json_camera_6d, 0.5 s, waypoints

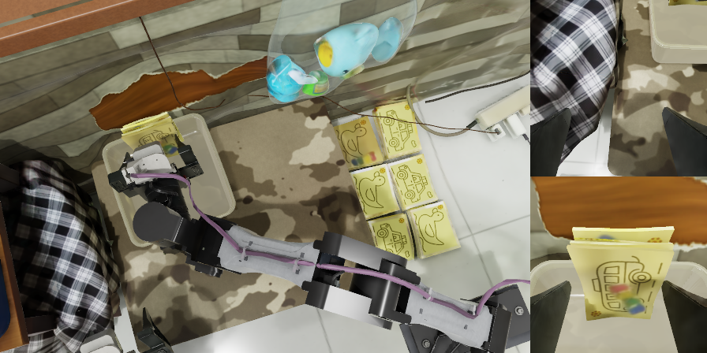R -197 -49 890, -35 -88 32, 93 -35 5, 87. L -231 234 796, -36 -77 52, 92 -38 9, 87. Camera 948, 0 -21 -98
{"right": {"position": [-0.197, -0.049, 0.890], "rotation": [-0.064, -0.317, -0.946, 0.934, -0.353, 0.055], "gripper": 0.087}, "left": {"position": [-0.231, 0.234, 0.796], "rotation": [-0.130, -0.513, -0.848, 0.923, -0.376, 0.085], "gripper": 0.087}}

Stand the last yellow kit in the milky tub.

{"right": {"position": [-0.178, -0.007, 0.830], "rotation": [-0.058, -0.313, -0.948, 0.934, -0.351, 0.059], "gripper": 0.087}, "left": {"position": [-0.231, 0.234, 0.796], "rotation": [-0.123, -0.516, -0.848, 0.924, -0.372, 0.093], "gripper": 0.087}}
